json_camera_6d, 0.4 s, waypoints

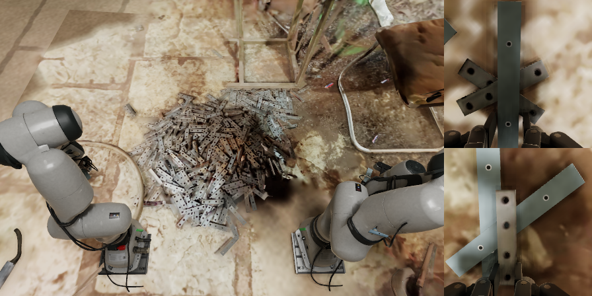R 694 227 1216, 1 45 90, 86 46 -24, 20. L -698 123 1284, 1 44 90, 75 -60 29, 33. Camera 1214, -1 -44 -90
{"right": {"position": [0.694, 0.227, 1.216], "rotation": [0.515, -0.770, 0.376, 0.857, 0.456, -0.240], "gripper": 0.020}, "left": {"position": [-0.698, 0.123, 1.284], "rotation": [-0.666, -0.668, 0.333, 0.746, -0.602, 0.286], "gripper": 0.033}}

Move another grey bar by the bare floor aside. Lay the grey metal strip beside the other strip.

{"right": {"position": [0.694, 0.224, 1.208], "rotation": [0.524, -0.767, 0.370, 0.852, 0.466, -0.240], "gripper": 0.000}, "left": {"position": [-0.699, 0.122, 1.284], "rotation": [-0.661, -0.672, 0.334, 0.750, -0.598, 0.283], "gripper": 0.000}}
